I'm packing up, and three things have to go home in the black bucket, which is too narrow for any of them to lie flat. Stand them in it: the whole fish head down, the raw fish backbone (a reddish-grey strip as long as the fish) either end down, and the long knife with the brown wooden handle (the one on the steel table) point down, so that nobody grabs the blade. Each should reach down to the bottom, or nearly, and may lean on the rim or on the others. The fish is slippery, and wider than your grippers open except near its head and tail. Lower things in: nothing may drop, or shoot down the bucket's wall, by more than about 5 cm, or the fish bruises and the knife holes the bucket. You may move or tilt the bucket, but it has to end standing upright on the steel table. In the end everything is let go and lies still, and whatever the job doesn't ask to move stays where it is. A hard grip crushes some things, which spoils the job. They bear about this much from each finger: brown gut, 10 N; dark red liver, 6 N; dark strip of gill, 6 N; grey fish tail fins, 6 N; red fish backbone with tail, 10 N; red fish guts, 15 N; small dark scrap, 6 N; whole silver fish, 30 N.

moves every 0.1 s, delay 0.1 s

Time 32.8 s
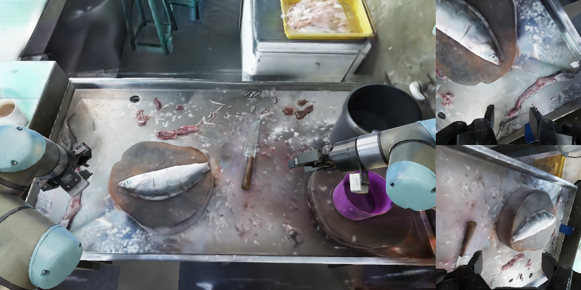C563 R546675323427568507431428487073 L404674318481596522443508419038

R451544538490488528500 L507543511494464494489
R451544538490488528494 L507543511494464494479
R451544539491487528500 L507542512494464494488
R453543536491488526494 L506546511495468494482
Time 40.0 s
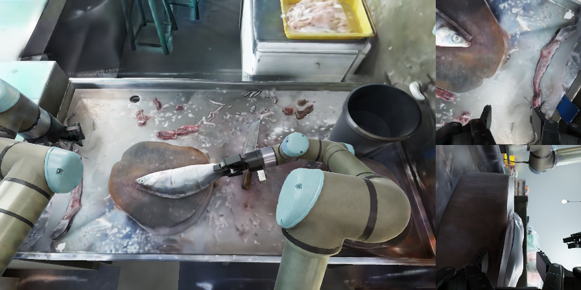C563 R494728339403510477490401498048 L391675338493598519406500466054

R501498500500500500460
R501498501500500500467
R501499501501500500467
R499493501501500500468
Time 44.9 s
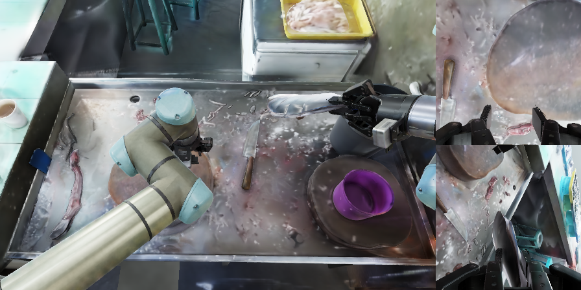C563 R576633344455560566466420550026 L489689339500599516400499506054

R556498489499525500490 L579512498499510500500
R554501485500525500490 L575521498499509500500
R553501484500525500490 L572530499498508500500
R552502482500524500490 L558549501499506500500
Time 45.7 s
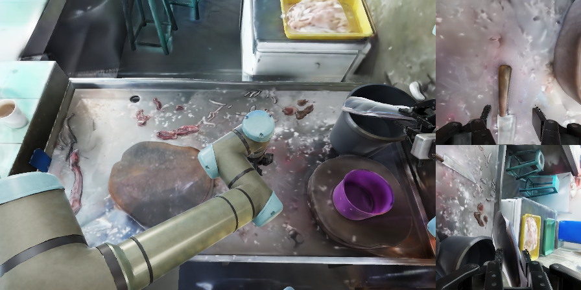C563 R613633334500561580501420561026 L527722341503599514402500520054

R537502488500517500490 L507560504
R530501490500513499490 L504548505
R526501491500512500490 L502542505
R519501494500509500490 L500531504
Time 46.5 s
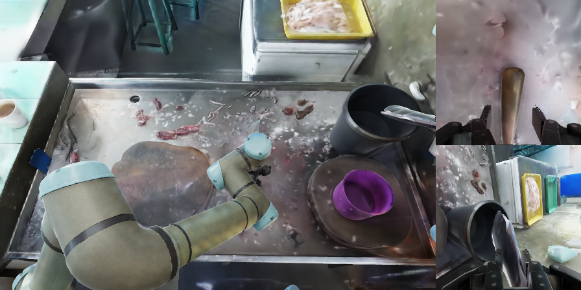C563 R626634330518561578514420559026 L529744343503599514402500520054

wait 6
R502505504499499500490 L500506500
R504510509 L501512500
R507519517497498501490 L501518501
R508523522496497501490 L501520502
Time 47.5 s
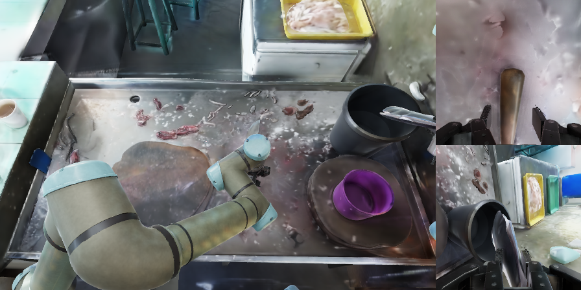C563 R628637333517562577513421560026 L529748344503599514402500520054

R511530528495496501490 L500519502
R512533531495496501490 L500517502
R512537531495497501490 L500513502
R511538530495497501490 L501511502
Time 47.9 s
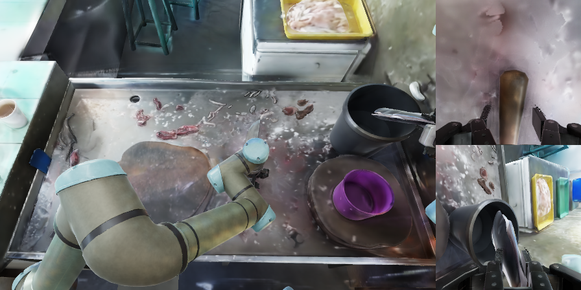C563 R632650343512567573512426566026 L529754344503599514402500520054

R510540528495497500490 L501504501
R510541527495497501490
R509543524496498501490 L501498500500500500460
R509544522496498501490 L501498500500500500460
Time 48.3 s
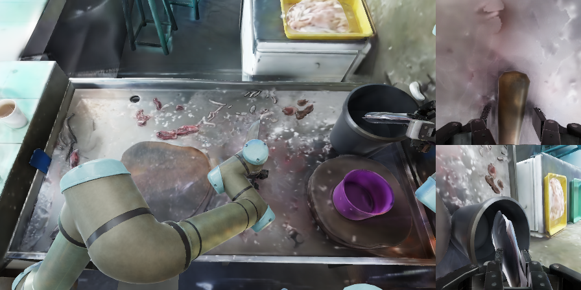C563 R635665353509572569510430571026 L529756344502599513402500520054

R507544520497499500490 L501497500500500500460
R507543519497499500490 L500498500500500500461
R505536514 L500499500500500500468
R503531509498499501490 L500499501500500500468
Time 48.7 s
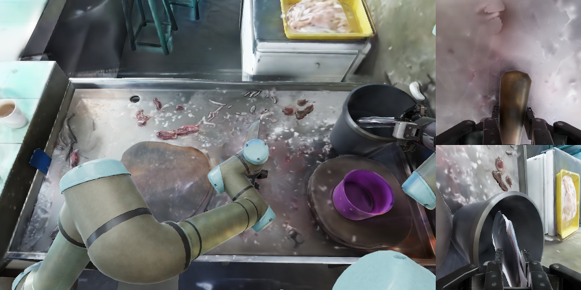C563 R638681360508574567509433574026 L529755344502599513402500520032

R501522504 L500493500500500500468
R500519502 L500486499
R499515501 L500479498
R499514501 L500477497
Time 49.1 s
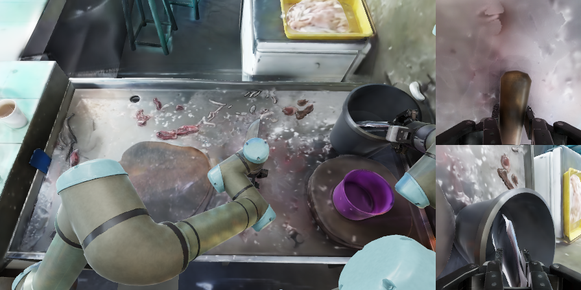C563 R638688361508575566509434574026 L529752344502599513402499520032

R499508501 L500480497
R500503500 L500483497
L500491498
L500496499
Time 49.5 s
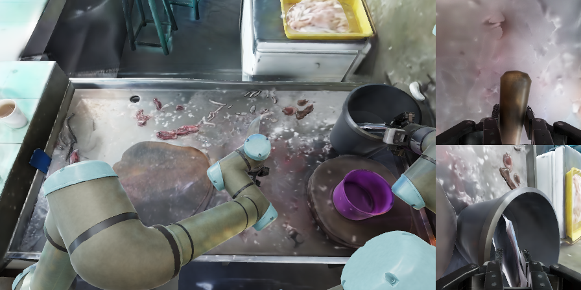C563 R638690361508575566509434574026 L529745343502599513402500520032

hold
hold
R499500500500500500516 L500491500
R499500500500500500516 L499482500
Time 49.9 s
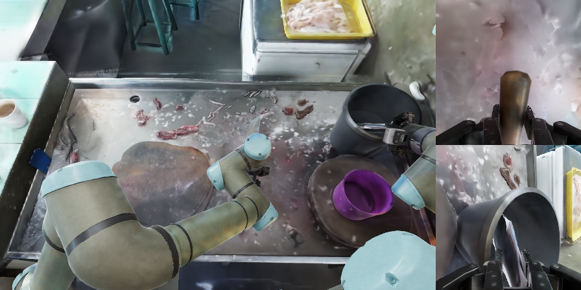C563 R638690361508575566509434574026 L529745343502599513402499520032

R500500500500500500516 L498465500
R500499500500500500511 L498454501
R499493495 L496438502500498499490
R498486489 L494429502499497499490
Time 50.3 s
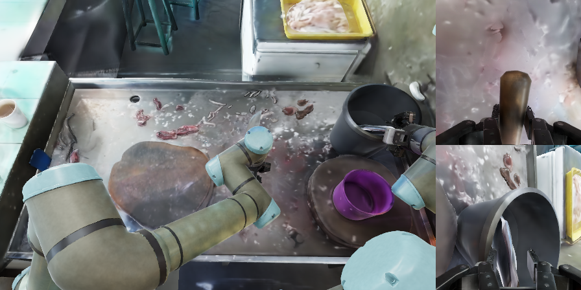C563 R638690361508575566509434574042 L528730343502599513402499520032

R498480482 L489423503494488496490
R497478479 L485423504489480494490
R497476478 L481434507484470491490
R497475478 L480445507482467491490
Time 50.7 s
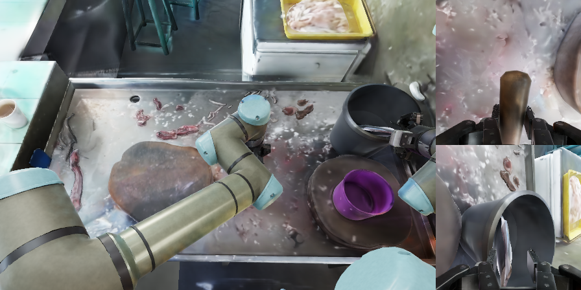C563 R637680353508575566509434574042 L522701344508600500401508491032

R495469480 L479455507481465490490
R492463482 L480455507481466491490
R486467497495490496500 L480455507481465490490
R483476511490480492500 L481455508481465490490
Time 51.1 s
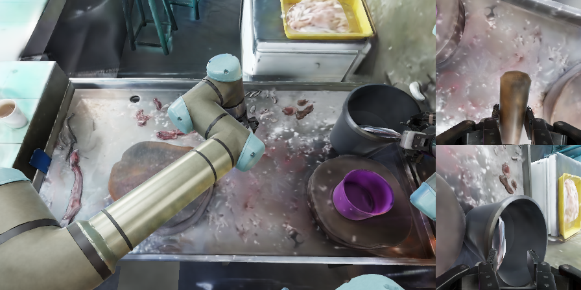C563 R634669348507575565507434575042 L515687346522596485413512452032

R481491525485469488500 L480455509482465489490
R482502529484467488500 L481454511482466489490
R483508532483465488500 L481452516484466486490
R483509532483466488500 L481452520485466484490
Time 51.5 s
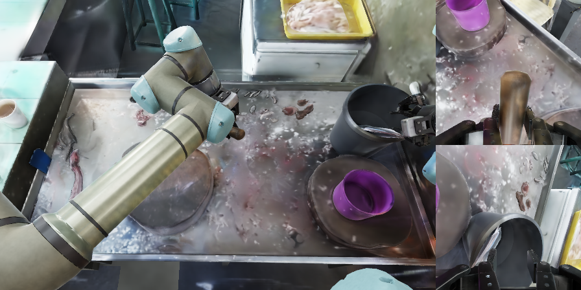C563 R627667357496586550466452580042 L508671350544587479444508418032

R484508532482466488505 L481451526488466481490
R484509531482466487505 L482452529490466480490
R484508531483466487506 L483451535493467478490
R484509531483465488500 L483451538495467477490
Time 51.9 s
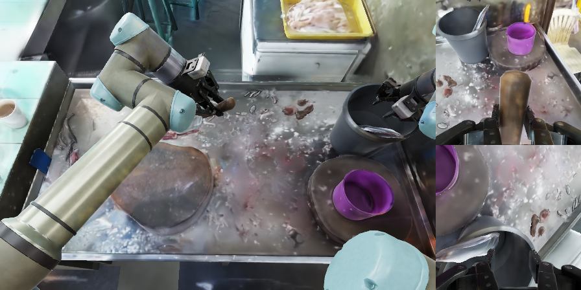C563 R621670369495596528427477564047 L501653360571570495486506401032

R484508532483465488500 L484453539497469477490
R484508532482465488500 L485456538497470478490
R486516531484469488500 L488463533498475481490
R490525530486472490500 L489469528498479484490
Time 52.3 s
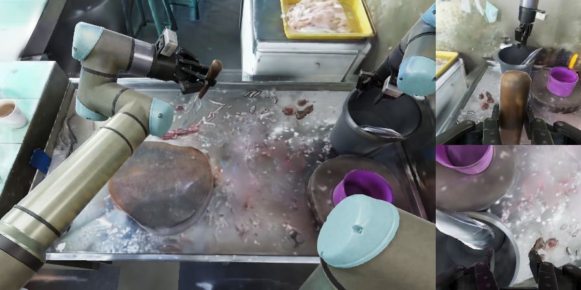C563 R615672380503600506404501529048 L495636374585548523526502403032

R496535523491482494500 L493482519499486490490
R500538517495490497500 L494487515499490493490
R503540510498498499500 L497496508500495497490
R503540509 L499499504
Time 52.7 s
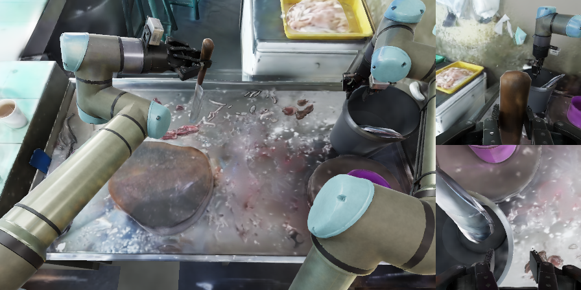C563 R614684387509600499401509513048 L493630380585539536539498408032

R503533506
R502526505
R501515502
R501508501
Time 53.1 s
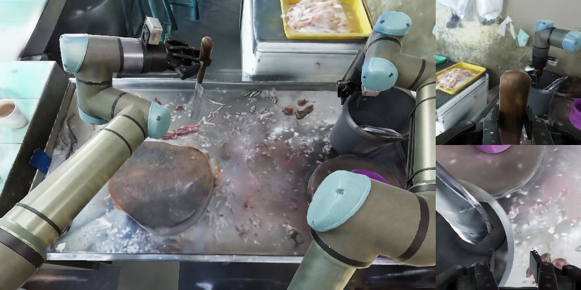C563 R615693389509600499401509513048 L493630380585539536540498408032

R500504500
R500503500
R500503500
R500503500
R500502500
hold
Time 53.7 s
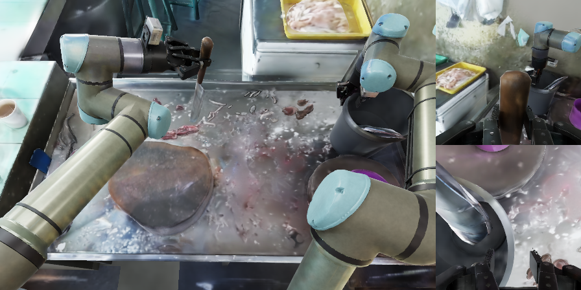C563 R615694389509600499401509513048 L493631380585539536540498408032

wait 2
R501508499
R502516499
R503522499
R503522499
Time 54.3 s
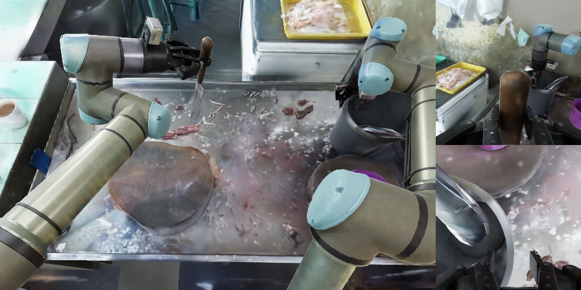C563 R615699389509600499401509513048 L493631380585539536540498408032

R503521499
R503520499
R503517499
R503516499
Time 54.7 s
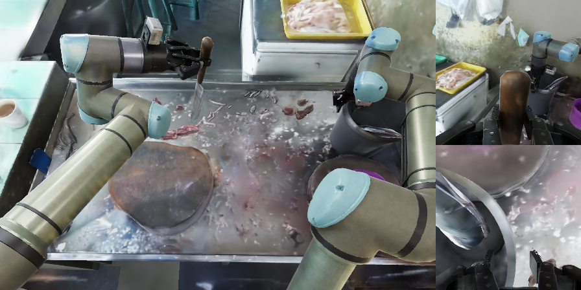C563 R616706389509600499401509513048 L493631380585539536540498408032

R502510499500500500460
R502504500500500500460
R501500500500500500460
R501500500500500500468
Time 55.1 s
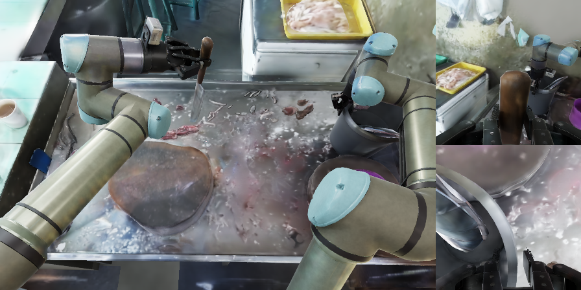C563 R616708389509600499401509513012 L493631380585539536540498408032

R500500500500500500484
R501500499500500500492
R501500499500500500492
R501500499500500500492
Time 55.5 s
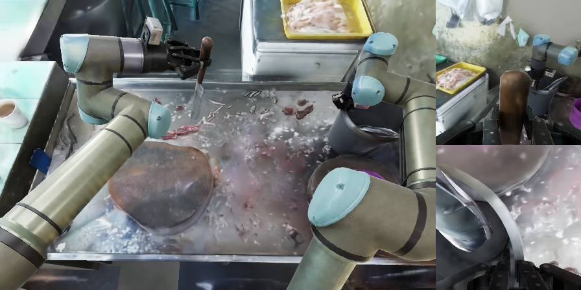C563 R616708389509600499401509512008 L493631380585539536540498408032

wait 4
R500500499500499502492
R499499500500498503492
R498498500500496505492
R497499500501496506492
R486499500501495505492
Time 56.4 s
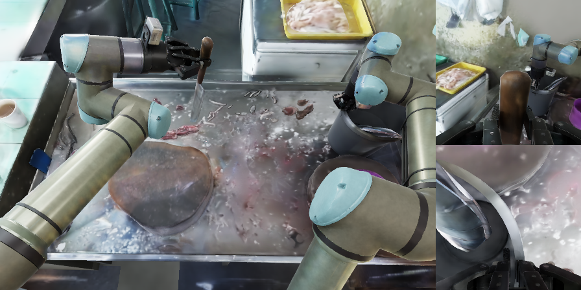C563 R616708389504600499400504508008 L493631380585539536540498408032

R476500501500495503492
R465499500500494501491
R462498500500493501491
R459498497500492501491
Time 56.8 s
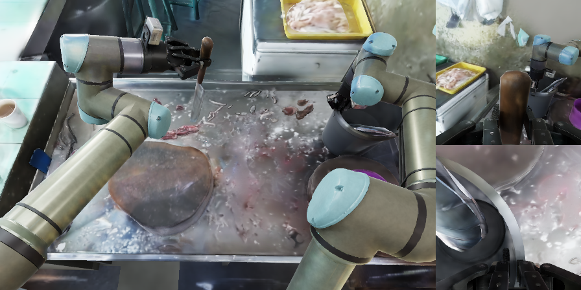C563 R606708389502600500400502502009 L493631380585539536540498408032

R459499496500492500491
R459499493500492500491
R460498492500492500491
R461498489500491501491
